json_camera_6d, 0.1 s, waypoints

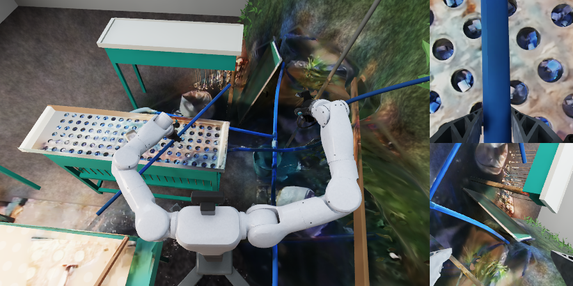R 399 -186 1088, -16 -31 94, -29 -89 -34, 82. L -247 -22 1411, 9 30 95, 78 57 -25, 22. Camera 1279, -2 -52 -86
{"right": {"position": [0.399, -0.186, 1.088], "rotation": [-0.944, 0.325, -0.051, -0.289, -0.893, -0.345], "gripper": 0.082}, "left": {"position": [-0.247, -0.022, 1.411], "rotation": [0.622, -0.762, 0.179, 0.778, 0.575, -0.255], "gripper": 0.022}}

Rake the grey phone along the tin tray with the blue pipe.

{"right": {"position": [0.398, -0.186, 1.088], "rotation": [-0.944, 0.327, -0.050, -0.291, -0.892, -0.345], "gripper": 0.083}, "left": {"position": [-0.246, -0.006, 1.431], "rotation": [0.619, -0.763, 0.185, 0.780, 0.569, -0.262], "gripper": 0.000}}
